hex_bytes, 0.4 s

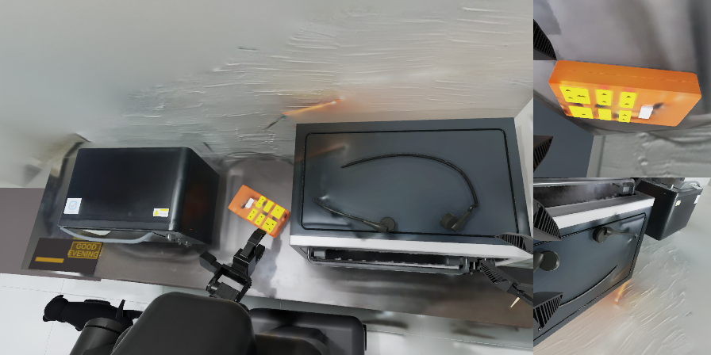R 262 757 90, -70 34 63, 43 -50 75, 53. L -271 1140 195, 37 56 74, 25 -83 50, 76. Camera 1215, -21 92 33, 97 22 0

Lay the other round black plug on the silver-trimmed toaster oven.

80F8017EF7FC8077F46E67FF8E669E7B37FB7F832A
